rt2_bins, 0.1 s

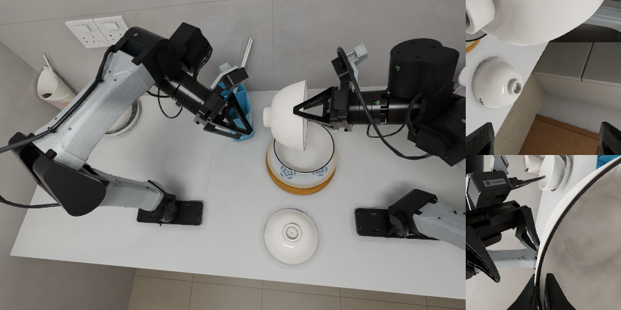R 162 -52 304, 19 94 -30, 26 -34 -90, 7. L 126 68 290, -40 -76 -51, -33 -40 85, 74. Camera -114 -9 727, 39 18 -90, 8 -98 -16

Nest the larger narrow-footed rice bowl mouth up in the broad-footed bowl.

0 129 129 124 114 124 131 255 120 125 127 134 120 116 61
